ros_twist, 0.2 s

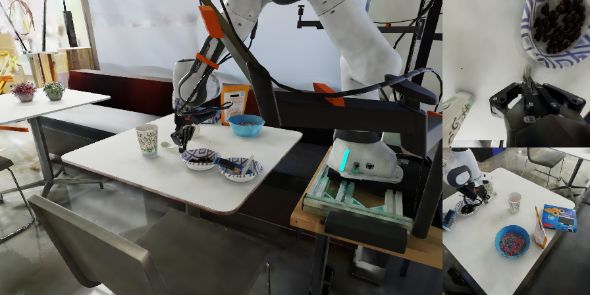R 595 127 19, 10 0 -99, -1 100 -1, 10. Camera -62 979 464, 46 -81 -38, -87 -49 0

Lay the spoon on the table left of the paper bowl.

twist: {linear: {x: 0.003, y: 0.000, z: 0.002}, angular: {x: 0.00, y: 0.00, z: 0.00}}
gripper: {position: 0.000}
